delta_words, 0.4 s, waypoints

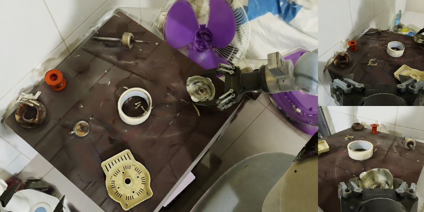R 107 909 405, -86 51 7, 8 0 100, 80. L -250 797 124, 20 57 80, 97 0 -24, 103. Camera 951, 0 93 37, 100 0 0

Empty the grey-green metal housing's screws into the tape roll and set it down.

R left 1 up 12 tipaway 0 close 17 L right 0 tipaway 0 open 1
